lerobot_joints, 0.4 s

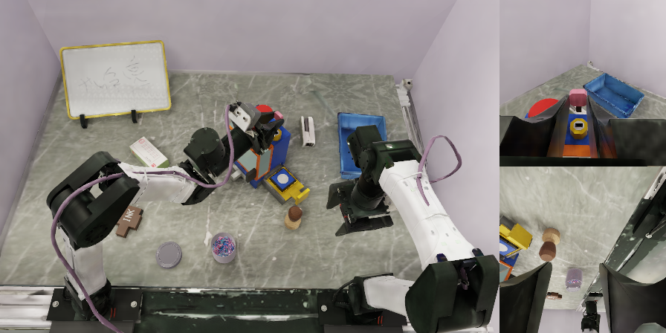R joints 9 71 61 -81 1 87, 171 -244 147, -2 -2 -100, -98 -21 2, 63. L joints -47 108 57 65 3 0, 373 -94 249, 64 -73 25, -75 -66 0, 21. Camera -175 -14 938, 52 -3 -86, 1 -100 4
{"right_j1.pos": 9.1, "right_j2.pos": 71.4, "right_j3.pos": 60.6, "right_j4.pos": -81.1, "right_j5.pos": 1.0, "right_j6.pos": 87.5, "right_grip.pos": 69, "left_j1.pos": -46.8, "left_j2.pos": 108.2, "left_j3.pos": 56.7, "left_j4.pos": 64.7, "left_j5.pos": 2.7, "left_j6.pos": 0.0, "left_grip.pos": 23}

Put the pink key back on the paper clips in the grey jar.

{"right_j1.pos": 9.1, "right_j2.pos": 71.4, "right_j3.pos": 60.6, "right_j4.pos": -81.1, "right_j5.pos": 1.0, "right_j6.pos": 87.5, "right_grip.pos": 70, "left_j1.pos": -46.7, "left_j2.pos": 105.9, "left_j3.pos": 55.0, "left_j4.pos": 64.5, "left_j5.pos": 2.8, "left_j6.pos": 0.1, "left_grip.pos": 11}
